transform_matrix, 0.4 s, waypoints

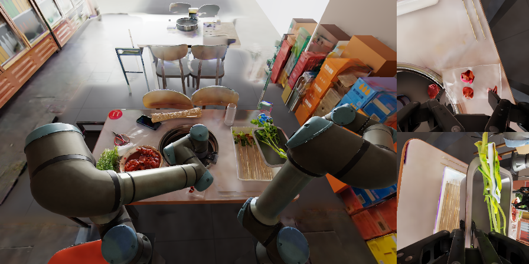R 464 -442 244, -10 67 -74, -11 73 68, 11. L 357 22 156, -3 -3 -100, -95 32 2, 78. Camera -119 43 1036, 65 -1 -76, 0 -100 2
right matrix: -0.988 -0.110 -0.105 0.464 -0.152 0.730 0.667 -0.442 0.003 0.675 -0.738 0.244; gripper: 0.011
left matrix: -0.323 -0.946 -0.027 0.357 -0.945 0.324 -0.032 0.022 0.039 0.016 -0.999 0.156; gripper: 0.078

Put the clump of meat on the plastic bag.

right matrix: -0.988 -0.110 -0.105 0.464 -0.152 0.730 0.666 -0.442 0.004 0.675 -0.738 0.245; gripper: 0.000
left matrix: -0.389 -0.920 -0.046 0.366 -0.920 0.391 -0.037 0.021 0.052 0.028 -0.998 0.151
